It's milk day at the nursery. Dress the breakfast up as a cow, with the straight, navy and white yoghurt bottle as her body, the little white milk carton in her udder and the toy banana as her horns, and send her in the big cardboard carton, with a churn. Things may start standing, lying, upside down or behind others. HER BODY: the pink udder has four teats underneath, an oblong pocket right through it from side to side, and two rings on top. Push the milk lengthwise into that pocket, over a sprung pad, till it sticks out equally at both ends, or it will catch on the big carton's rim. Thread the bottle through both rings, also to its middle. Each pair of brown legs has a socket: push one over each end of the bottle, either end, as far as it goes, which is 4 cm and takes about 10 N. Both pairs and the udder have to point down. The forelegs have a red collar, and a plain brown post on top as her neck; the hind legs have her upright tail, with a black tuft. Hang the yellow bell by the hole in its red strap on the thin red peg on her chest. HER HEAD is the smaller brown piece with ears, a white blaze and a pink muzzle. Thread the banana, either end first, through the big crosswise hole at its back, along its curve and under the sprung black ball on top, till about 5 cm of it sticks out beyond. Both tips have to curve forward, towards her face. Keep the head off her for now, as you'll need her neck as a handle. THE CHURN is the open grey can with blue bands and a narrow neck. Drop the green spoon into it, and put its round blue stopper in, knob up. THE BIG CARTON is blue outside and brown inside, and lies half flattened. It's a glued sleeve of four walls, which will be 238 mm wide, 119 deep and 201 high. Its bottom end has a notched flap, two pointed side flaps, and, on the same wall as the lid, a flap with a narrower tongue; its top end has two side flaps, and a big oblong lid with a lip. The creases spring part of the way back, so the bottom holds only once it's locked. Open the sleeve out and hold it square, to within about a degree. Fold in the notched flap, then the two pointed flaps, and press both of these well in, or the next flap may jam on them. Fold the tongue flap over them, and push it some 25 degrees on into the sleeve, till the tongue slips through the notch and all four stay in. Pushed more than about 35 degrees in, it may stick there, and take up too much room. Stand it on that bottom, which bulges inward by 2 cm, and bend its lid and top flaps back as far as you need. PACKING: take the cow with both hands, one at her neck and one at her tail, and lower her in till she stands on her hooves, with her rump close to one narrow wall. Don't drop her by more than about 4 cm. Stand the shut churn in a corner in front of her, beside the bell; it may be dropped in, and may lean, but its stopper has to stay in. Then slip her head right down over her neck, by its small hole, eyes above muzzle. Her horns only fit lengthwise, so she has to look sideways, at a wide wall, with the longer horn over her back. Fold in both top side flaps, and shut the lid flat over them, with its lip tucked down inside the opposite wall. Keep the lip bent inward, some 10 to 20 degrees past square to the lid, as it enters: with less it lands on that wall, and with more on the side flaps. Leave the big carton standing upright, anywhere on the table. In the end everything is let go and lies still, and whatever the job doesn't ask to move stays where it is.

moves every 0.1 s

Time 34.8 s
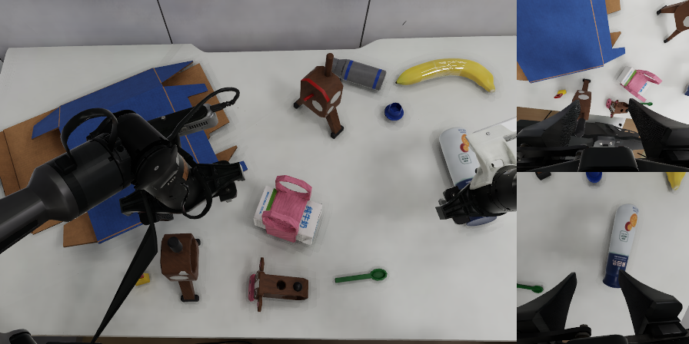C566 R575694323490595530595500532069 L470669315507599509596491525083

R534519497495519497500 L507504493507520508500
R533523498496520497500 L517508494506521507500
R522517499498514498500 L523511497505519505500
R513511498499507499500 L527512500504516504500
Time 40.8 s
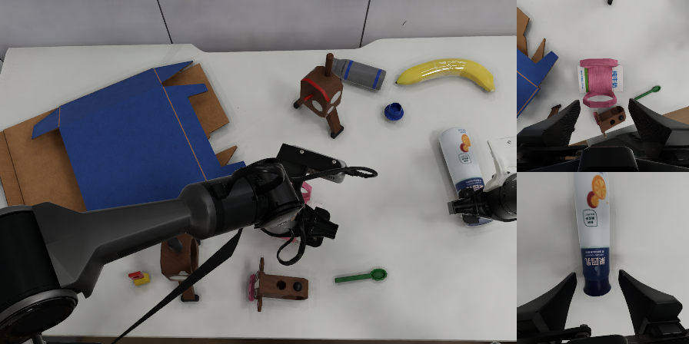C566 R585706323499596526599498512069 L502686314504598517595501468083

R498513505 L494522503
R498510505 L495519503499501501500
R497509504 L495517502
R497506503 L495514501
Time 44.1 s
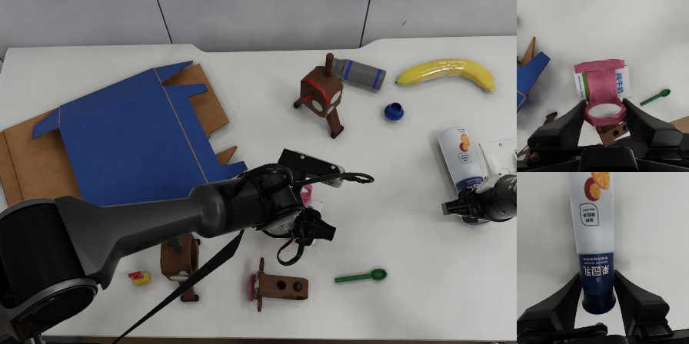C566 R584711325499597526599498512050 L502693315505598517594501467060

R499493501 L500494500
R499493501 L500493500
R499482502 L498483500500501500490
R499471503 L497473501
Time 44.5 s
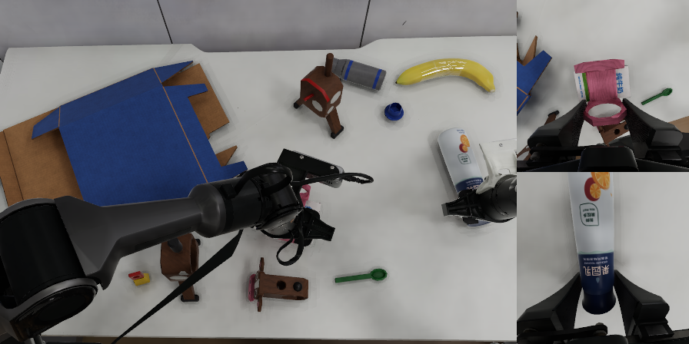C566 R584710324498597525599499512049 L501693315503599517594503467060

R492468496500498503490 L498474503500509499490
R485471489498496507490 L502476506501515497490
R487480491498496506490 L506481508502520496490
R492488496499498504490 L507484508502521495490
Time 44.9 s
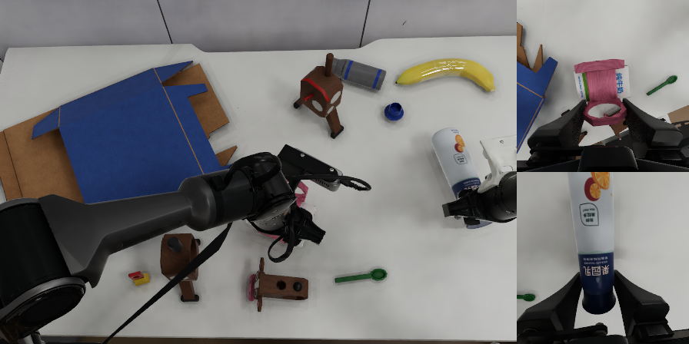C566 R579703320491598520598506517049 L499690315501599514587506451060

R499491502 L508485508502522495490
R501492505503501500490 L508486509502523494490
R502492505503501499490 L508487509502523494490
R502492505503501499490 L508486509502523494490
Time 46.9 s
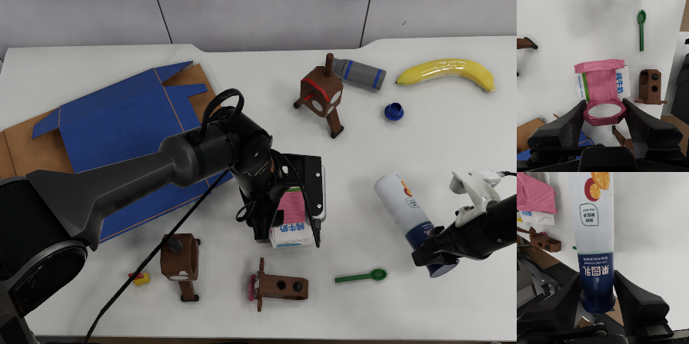C566 R555693297450586490583551523049 L499689318514599502501502400060

R474486473492494514490 L506489505500513496490
R471486471491493515490 L506489505500514496490
R469485468490493516490 L506489505500516496490
R473487471491494514490 L506489504501514496490
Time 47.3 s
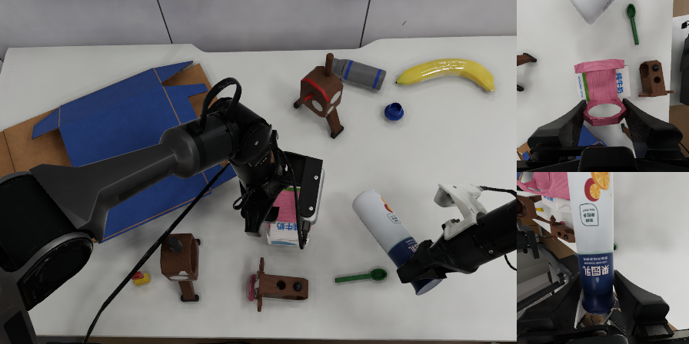C566 R548691291441579481575562524049 L499689319515599499486502401060

R471485468490494516490 L505489504501515497490
R469484466489493517490 L505490504500516497490
R473485471490494515490 L506489504500513496490
R473485471490494516490 L505489504500515496490
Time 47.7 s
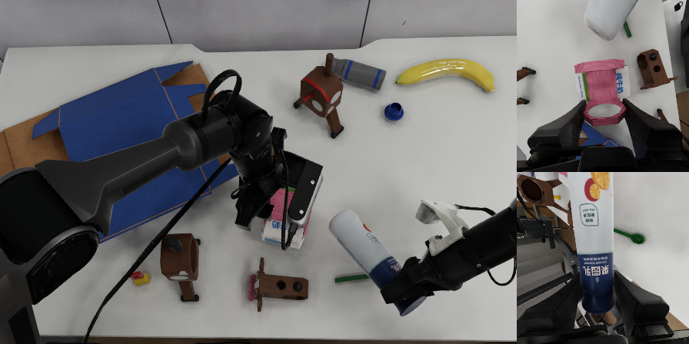C566 R539688282432567470563574521049 L498689320515599496467501406060

R473485472490494516490 L505489504500517496490
R478486477492495513490 L506489503500513496490
R483488485494496510490 L505489503500515497490
R486491491496497508490 L505490503500517497490
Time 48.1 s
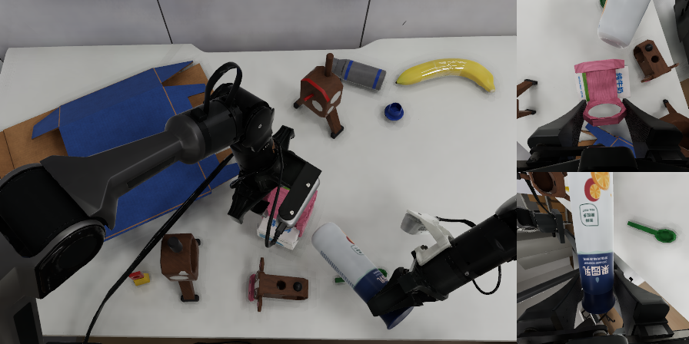C566 R533687277427559464556581519049 L498689320514599494451501413060

R487493495496498507490 L504490504500521497490
R488494498497499506490 L503490504500522497490
R490495501498499505490 L503490504499522497490
R491496502499499504490 L503490503499521497490
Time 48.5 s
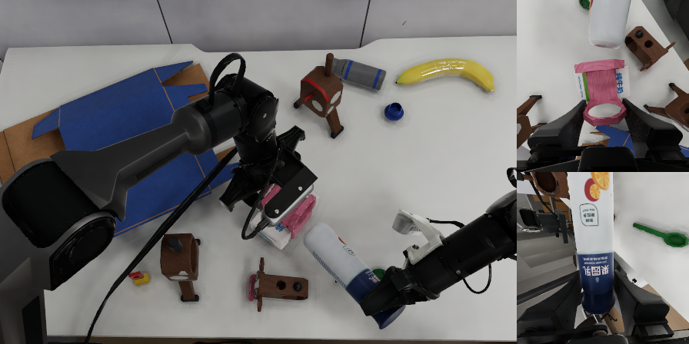C566 R530687278426556463554583517049 L497689321512599490431501428060

R492497503499499504490 L503495502499515497490
R492497502499499503490 L504499501499508497490
R493497502500499503490 L504501500499504497490
R494496500500499503490 L505498500500501497490
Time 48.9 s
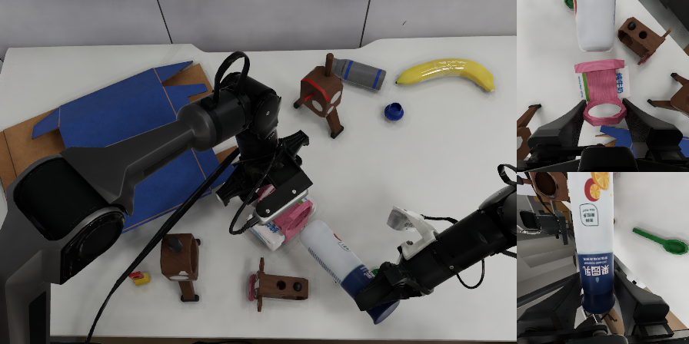C566 R529688279426556463554583517049 L496691321510599487424500435060

R496495498499499503490 L506497501500500496490
R497494497499499504490 L506498501500499496490
R497494497499499504490 L505498500500500497490
R497493497500499503490 L505500499500499497490
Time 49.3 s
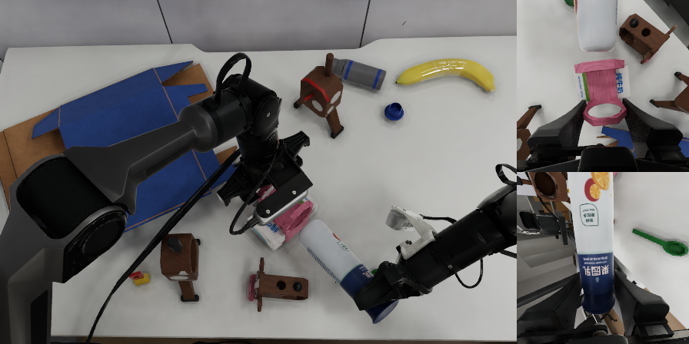C566 R529688279426556462554583517049 L496693322511599488423501436060

R497493497499499503490 L505500499500499497490
R497493497499499503490 L505498499500499497490
R497493497499499503490 L505497499499499497490
R497493497499499503490 L504497498499499497490
R497493497499499503490 L504497498499499497490
R497493497499499503490 L504497498499499497490
R497493497499499503490 L504497498
R498494497499499503490 L504497498
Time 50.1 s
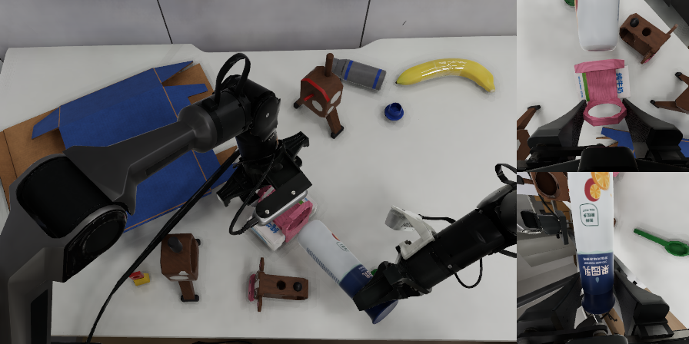C566 R528688279426555462553583517049 L496693322511599488423501436060

R498495498 L504497498
R499497499 L504497498
R499498500 L504497498
L503497498
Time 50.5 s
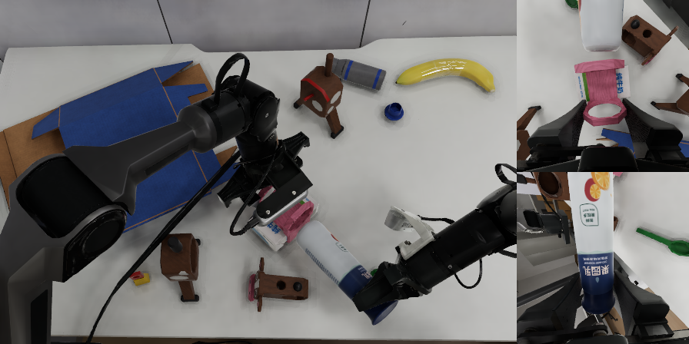C566 R528687279425554461552584517049 L497693322512598487424501435060

L503497499
L502497500
L502497501
L502497500
L502497500
L502497500
L502497500
L502497500
L502497500
L502497500
R502499501500499501490 L501497501
R503500502499498501490 L501498501
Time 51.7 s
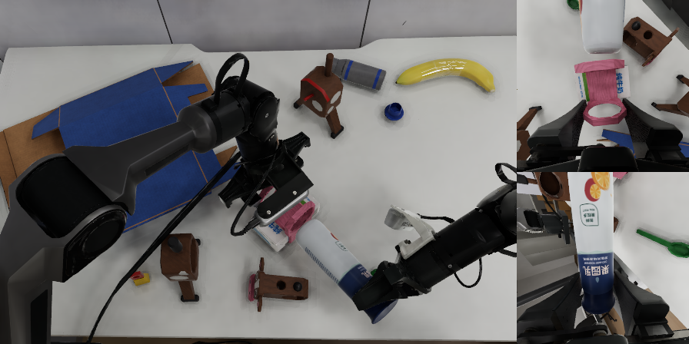C566 R528687279425554462551584518049 L497693322513598487424502435060

R505500503499496500490 L501498500
R506500502498495500490 L501498500
R507500500496495501490 L500498500
R507499499495495501490 L501498500
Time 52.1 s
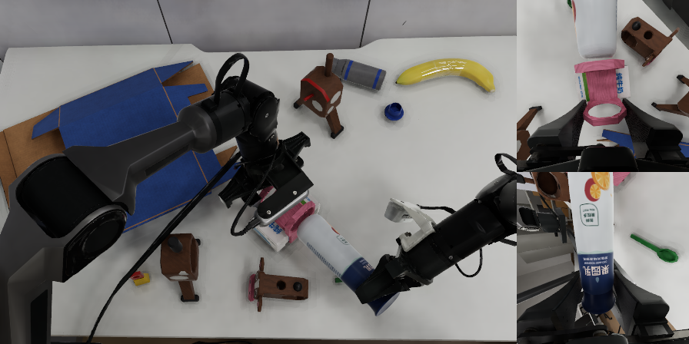C566 R530688282427556460552583522049 L497693322513598487424502435060

R505499498496496500490 L501498500
R503497496496497501490 L501498500
R502496494495498502490 L501498500
R501496493495498502490 L501498500
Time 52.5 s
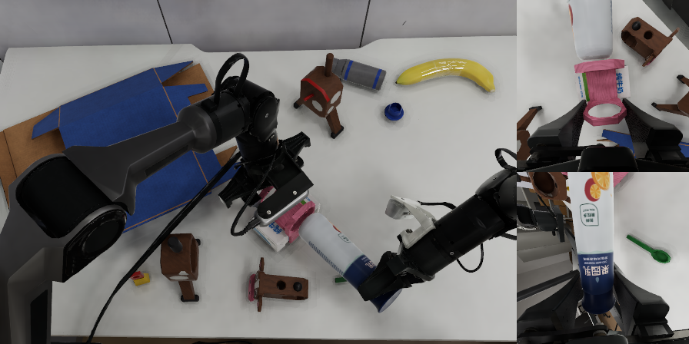C566 R531689283429557460552582524049 L497693322513598487424502435060

R501496493495498502490 L500498500
R500495493495498502490 L500498500
R500495493495498502490
R500495493495499502490
R500495493495499502490
R500495492495498502490
R500495492495498502490
R500495493495498502490
R500495493495499502490
R500495493495499502490
R501494492494498502490
R501493491494497502490
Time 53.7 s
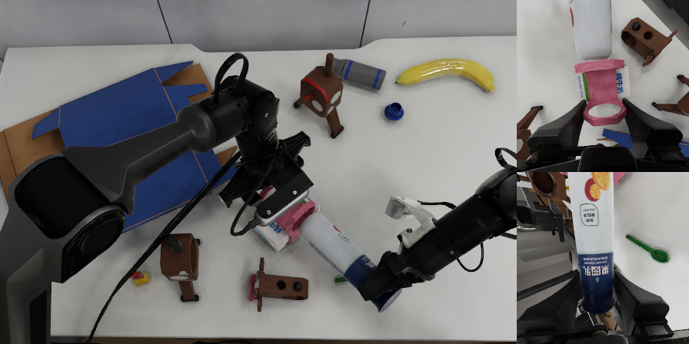C566 R531689283429558459553582524049 L497693322514598488424502435060

R500494490495498501490
R500494491495498501490
R500494492496498502490
R500494492496498502490
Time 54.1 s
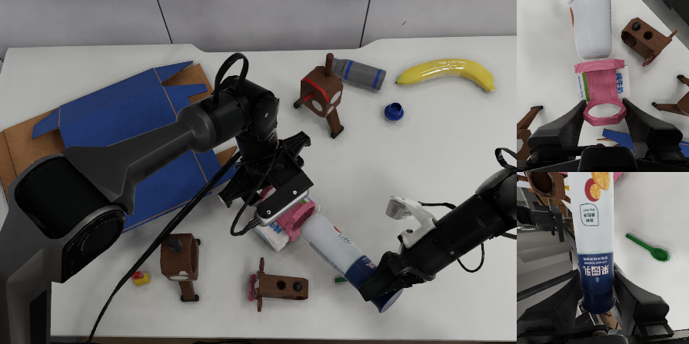C566 R531689283429558459553582523049 L497693322514598488424502435060

R500494492496498502490
R500494492496498502490
R500494492496498502490
R500494492496498502490
R500494492496498502490
R500494492496498502490
R499493493496499502490
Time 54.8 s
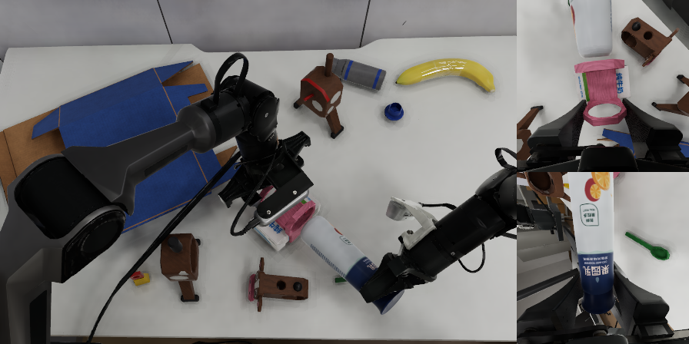C566 R532689283430558458554581523049 L497693322514598488424502435060

R498493494497499503490
R498493494497499503490
R498493494497499503490
R497491493498498502490
R497491493498498502490
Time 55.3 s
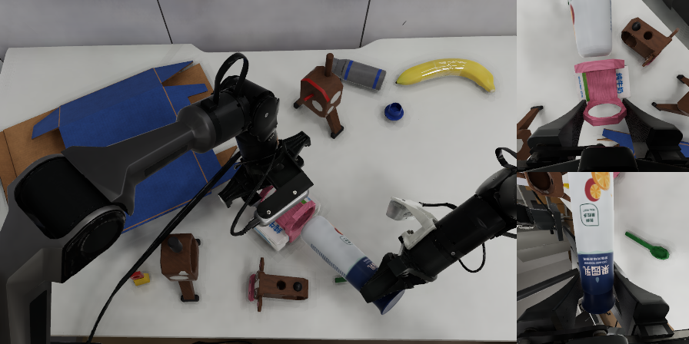C566 R532689283430559458554581523049 L497693322514598488424502435060

R497491493497498503490
R498493493497499503490
R498493493497499503490
R498493493497498503490
R498493493497498503490
R498493493497499503490
R498493493497499503490
R498493494497499503490
R497493494497499503490
R497493493497499503490
R498493494497499503490
R498493494497499503490
R498493494497499503490
R498492493496498503490
R497493493497498503490
R497493494497499503490
R497493493497499503490
R498493493497499503490
R498493494497499503490
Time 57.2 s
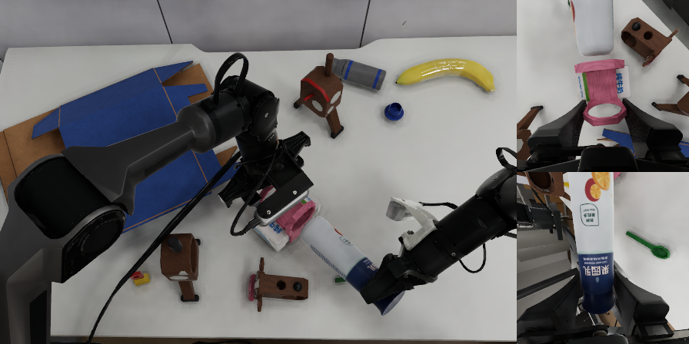C566 R532689282431559458554580524049 L497693322514598488424502435060

R497493494497499503490
R497493494497498503490
R498493494497498503490
R498493494497499503490
R498493494497499503490
R497493494497499503490
R497493494496499503490
R498494494496499503490
R498494494497499503490
R498491495496497503490
R497493494497498502490
R497493494497498502490
R497493495497499502490
R498493496497499503490
